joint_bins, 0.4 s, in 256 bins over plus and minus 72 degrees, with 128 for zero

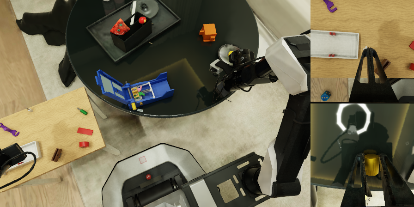R joints -17 130 -49 -9 10 -31, 360 -413 14, 32 8 -94, 27 -96 1, 17. L joints 1 108 -44 -12 -3 -4, 388 335 154, 60 -3 -80, 5 -100 8, 0. Camera 157 -33 742, 31 -13 -94, -39 -92 0

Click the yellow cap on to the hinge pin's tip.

139 124 106 147 134 151 6 105 135 137 96 114 95 0
